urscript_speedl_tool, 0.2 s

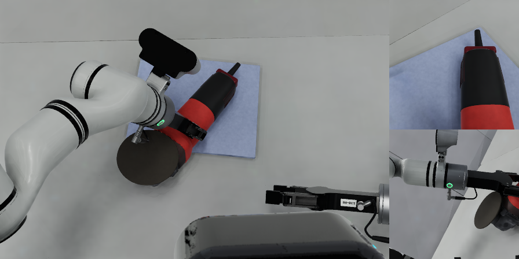R 123 764 333, -96 22 19, 29 82 49, 63. L -16 863 512, 29 89 37, 80 -1 -60, 60. Camera 922, 0 87 50, 100 0 0

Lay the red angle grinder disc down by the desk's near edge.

speedl(in_tool([0.000, 0.000, 0.000, 0.00, 0.00, 0.00]), a=5) # right
rq_move(0) # right
speedl(in_tool([0.005, 0.006, -0.049, 0.00, -0.01, 0.00]), a=5) # left
rq_move(180) # left
